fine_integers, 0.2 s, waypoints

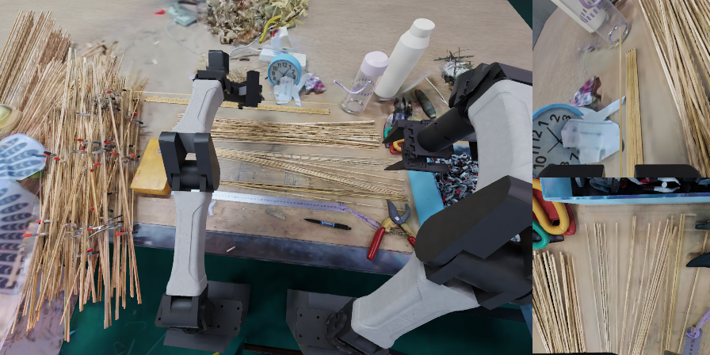R 403 -269 144, 19 1 -98, -98 -1 -19, 73. L 649 88 71, 39 -80 -46, -77 -1 -64, 1. Camera 75 10 598, 45 5 -89, 10 -100 0
40284,-26857,14396,-21278,21148,-1939,7316,64909,8757,7134,14674,-20968,15365,65

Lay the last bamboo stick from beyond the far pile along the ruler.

40289,-26850,14411,-21276,21143,-1954,7380,64823,8563,6609,14563,-20769,15340,0
